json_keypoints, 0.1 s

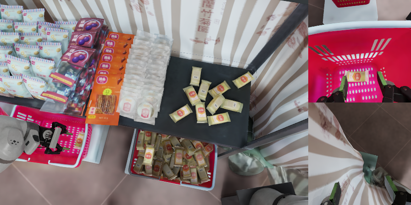R 346 -506 813, 46 1 -89, 4 -100 1, 88. L 387 449 272, -13 -56 -82, -96 27 -4, 63. Camera 154 87 1320, 33 -5 -94, -15 -99 0
{"right": {"points": [290.9, -506.4, 920.0, 344.0, -452.0, 812.7, 348.0, -559.5, 814.1]}, "left": {"points": [402.4, 516.0, 370.5, 347.2, 460.7, 270.4, 427.1, 438.0, 273.4]}}

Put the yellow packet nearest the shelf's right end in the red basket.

{"left": {"points": [390.9, 516.5, 437.2, 339.7, 459.7, 337.7, 410.7, 440.1, 339.6]}}
